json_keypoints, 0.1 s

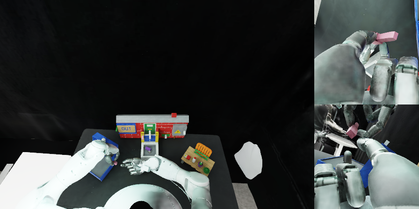R 375 170 148, -19 84 51, 30 -45 84, 21, tips -50 -77 197, -47 -106 197, -26 -72 102, -8 -80 92, 10 -88 83. L 368 221 185, -31 0 -95, 94 -13 -31, 14, tips -41 86 189, -42 108 190, -23 77 100, -6 82 91, 13 89 80. Camera -47 -36 1183, 68 -1 -73, 2 -100 3
{"right": {"points": [397.4, 69.8, 86.0, 368.9, 179.4, 130.6, 381.1, 161.1, 164.8], "thumb": [-49.9, -76.9, 197.2], "index": [-47.5, -105.9, 196.7], "middle": [-26.1, -71.9, 102.3], "ring": [-8.2, -79.8, 91.7], "little": [9.7, -87.6, 83.0]}, "left": {"points": [405.4, 220.9, 299.2, 384.0, 218.4, 179.9, 352.2, 222.9, 190.3], "thumb": [-41.2, 85.9, 189.4], "index": [-41.7, 108.1, 189.8], "middle": [-23.0, 77.1, 99.9], "ring": [-5.7, 82.4, 90.6], "little": [13.3, 88.8, 80.0]}}

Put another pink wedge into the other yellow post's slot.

{"right": {"points": [394.8, 74.6, 85.2, 366.4, 184.1, 130.4, 380.0, 165.2, 165.3]}, "left": {"points": [405.1, 220.9, 299.4, 377.4, 219.5, 182.2, 358.5, 222.1, 188.3], "thumb": [-41.3, 85.7, 189.5], "ring": [-5.7, 82.4, 90.5]}}
